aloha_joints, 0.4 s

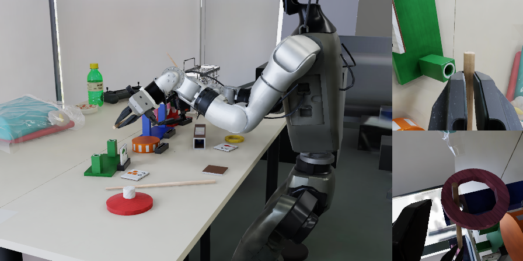R joints -35 3 -13 20 96 32 -26, 416 -18 81, 81 54 -23, -27 -2 -96, 67. L joints -43 6 4 6 -75 -15 74, 416 194 97, 70 30 -65, 67 5 74, 7. Camera -159 1178 400, 34 -90 -27, -93 -35 0
[-0.753, 0.110, 0.063, 0.105, -1.315, -0.268, 1.283, 0.08, -0.611, 0.050, -0.235, 0.341, 1.682, 0.559, -0.449, 0.81]

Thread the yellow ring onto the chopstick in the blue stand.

[-0.753, 0.110, 0.063, 0.105, -1.316, -0.268, 1.283, 0.00, -0.565, 0.036, -0.221, 0.252, 1.738, 0.569, -0.504, 0.81]
